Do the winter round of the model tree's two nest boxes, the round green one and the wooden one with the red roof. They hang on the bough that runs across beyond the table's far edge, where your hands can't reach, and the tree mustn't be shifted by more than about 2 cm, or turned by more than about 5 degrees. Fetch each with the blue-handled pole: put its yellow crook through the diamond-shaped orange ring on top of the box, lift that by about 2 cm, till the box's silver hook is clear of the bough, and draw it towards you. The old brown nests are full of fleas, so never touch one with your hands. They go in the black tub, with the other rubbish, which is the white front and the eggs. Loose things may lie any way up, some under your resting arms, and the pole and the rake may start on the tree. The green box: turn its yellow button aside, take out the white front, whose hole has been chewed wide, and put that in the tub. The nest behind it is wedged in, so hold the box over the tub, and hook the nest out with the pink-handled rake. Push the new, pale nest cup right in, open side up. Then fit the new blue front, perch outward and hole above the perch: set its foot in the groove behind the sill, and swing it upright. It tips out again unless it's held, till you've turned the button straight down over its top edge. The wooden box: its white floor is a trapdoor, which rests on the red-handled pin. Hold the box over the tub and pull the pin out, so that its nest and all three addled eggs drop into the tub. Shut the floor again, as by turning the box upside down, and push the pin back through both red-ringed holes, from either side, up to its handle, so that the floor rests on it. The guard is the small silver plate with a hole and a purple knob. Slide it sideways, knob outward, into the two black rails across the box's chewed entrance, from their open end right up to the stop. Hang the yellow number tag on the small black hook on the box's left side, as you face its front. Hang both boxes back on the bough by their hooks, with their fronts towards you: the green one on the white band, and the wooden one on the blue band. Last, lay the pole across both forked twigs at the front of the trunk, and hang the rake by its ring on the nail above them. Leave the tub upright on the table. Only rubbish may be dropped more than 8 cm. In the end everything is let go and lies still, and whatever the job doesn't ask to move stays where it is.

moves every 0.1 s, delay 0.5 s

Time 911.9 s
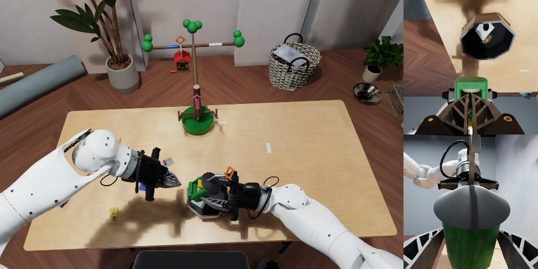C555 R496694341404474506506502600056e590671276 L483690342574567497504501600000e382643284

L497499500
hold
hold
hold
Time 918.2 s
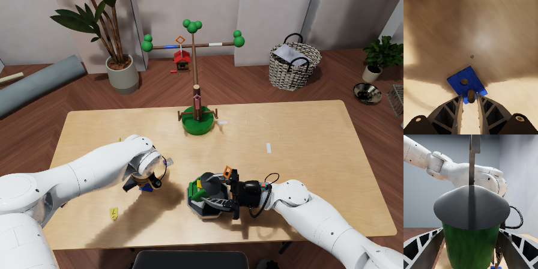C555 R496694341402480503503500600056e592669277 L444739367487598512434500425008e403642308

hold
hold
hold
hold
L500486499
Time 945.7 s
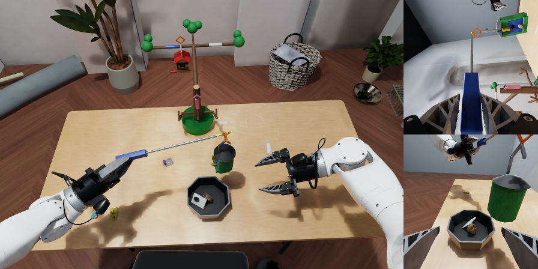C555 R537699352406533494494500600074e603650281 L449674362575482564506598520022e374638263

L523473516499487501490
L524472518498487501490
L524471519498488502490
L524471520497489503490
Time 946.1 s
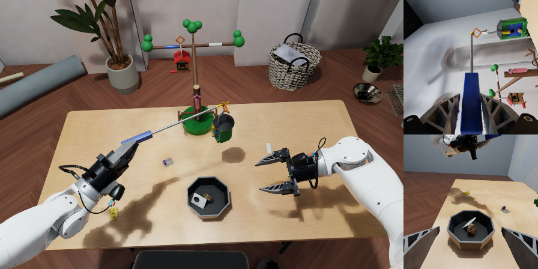C555 R537699352406533494494500600074e603649282 L454666370559484579501598519022e374639264

Re502493502 L517477513499494501490
Re502492503 L518478515499493501490
R501502499 L518482522496489504490
L519480515499494502490
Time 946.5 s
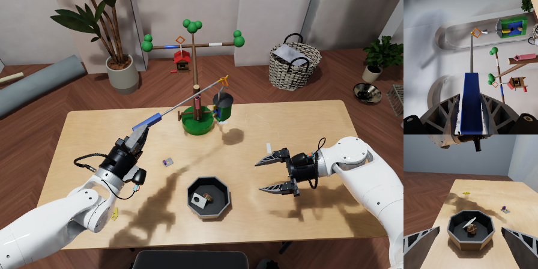C555 R537699352406533494494500600074e603648282 L462659378542492590492599513022e377644270

L518486517499492502490e525517531
L521494524497487503490e537520543
L519492516499492500490
L517496517499493500490
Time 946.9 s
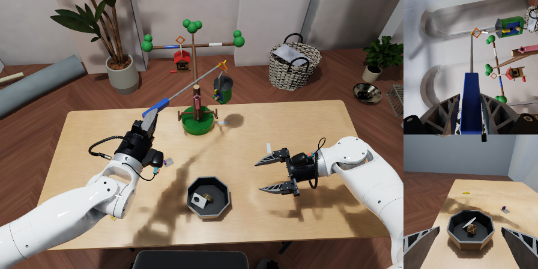C555 R537699352406533494494500600074e604647283 L468652385530498595487599506022e384651281

L519503523498489501490
L520500517500492500490e535513524
L516505518500493500490e538524513
Re501493502 L514511521499491499490
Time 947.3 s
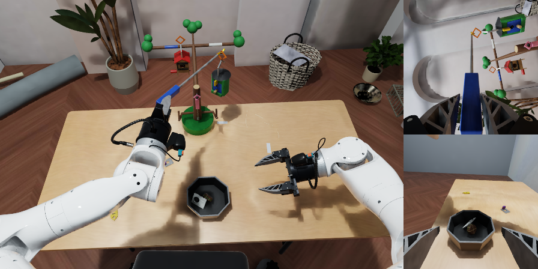C555 R537699352406533494494500600074e604647283 L475651393516503599483599500022e397657295

Re501493503 L514514519499491499490
L507506511500495500490
L506506509499496499490
L507504510500496499490e526516498
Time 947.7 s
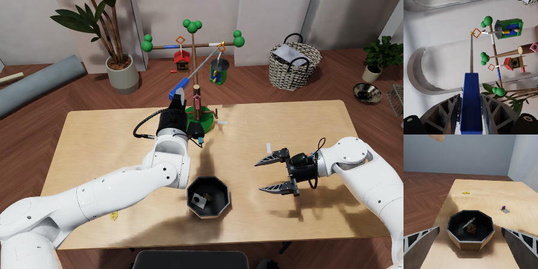C555 R537699352406533494494500600074e604646283 L482653400503505600482598496022e410661303

L508505509500496499490e527518496
L503507507500497499490
L503504506500498499490
L503502506
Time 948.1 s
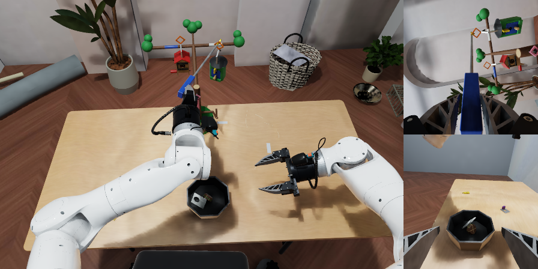C555 R537699352406533494494500600074e604645283 L485657405495506600483598494022e421667305

L504500506501498500490e520513493
L504499506e524516491
Re501494502 L503506505499498498490
Re501494502 L501503504
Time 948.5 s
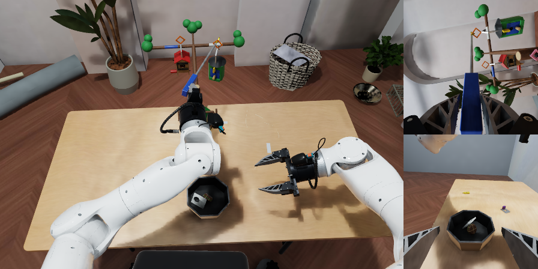C555 R537699352406533494494500600074e604645283 L487660408491506599484598492022e430672303

L502498502e511506495
L501496501e509506495
hold
hold
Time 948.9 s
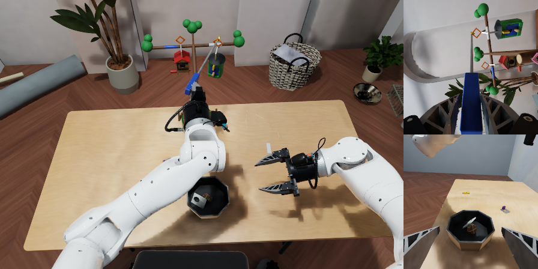C555 R537699352406533494494500600074e604645284 L489661411489506599484598492022e435676301

L501498499
L501498500
L501498500
hold
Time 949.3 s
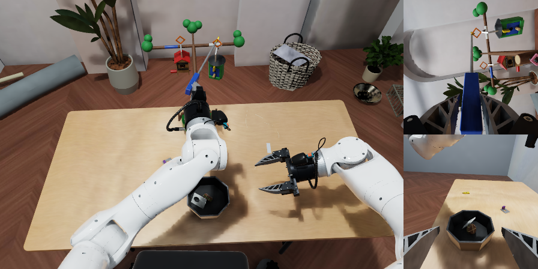C555 R537699352406533494494500600074e604644284 L489661411489506599485599492022e437677300

hold
hold
hold
hold
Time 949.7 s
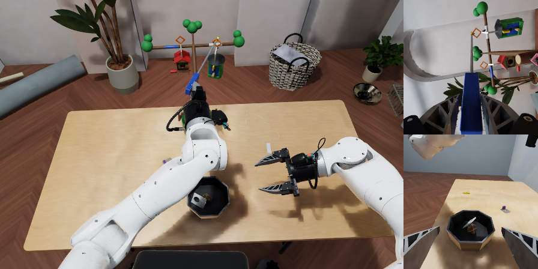C555 R537699352406533494494500600074e604644284 L489660411489506599485599493022e437677300

hold
L499500506
L499499512
L498499514e516503498
L498498514e518505496
L497504512
L496503512
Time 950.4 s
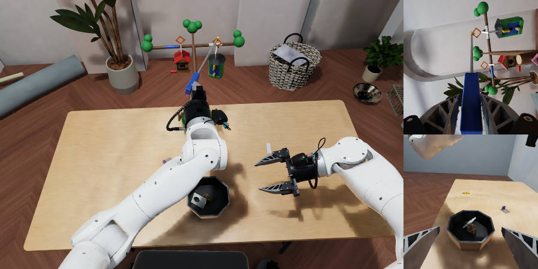C555 R537699352406533494494500600074e604644284 L489660412489505599485599493022e439677300

L498500511
L498498511e513500500
L499499511e514500499
L498503510
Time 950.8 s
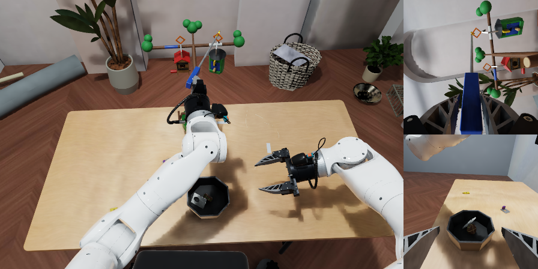C555 R537699352406533494494500600074e604644284 L489660418489506599485599493022e444677300

L497507507
L499507503
L500511501
L500513500
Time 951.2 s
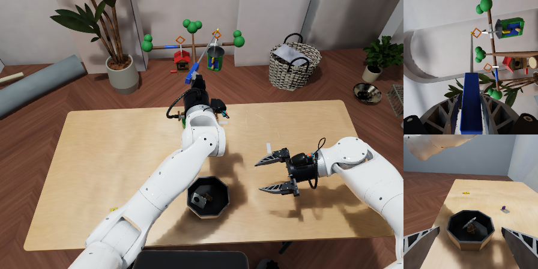C555 R537699352406533494494500600074e604644284 L488660422489505599485599493022e447677301

L499512500e507506493
L499510500e508506493
L499510500
L499509500
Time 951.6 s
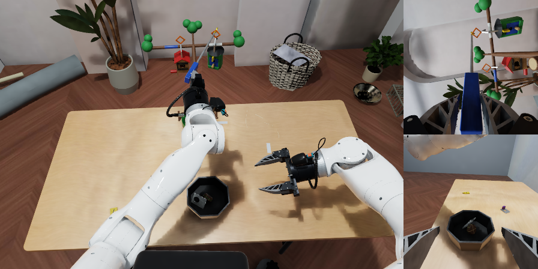C555 R537699352406533494494500600074e604644284 L488662423489505599485599493022e448677300

L500510500
L500511500
L499508500
L499505500
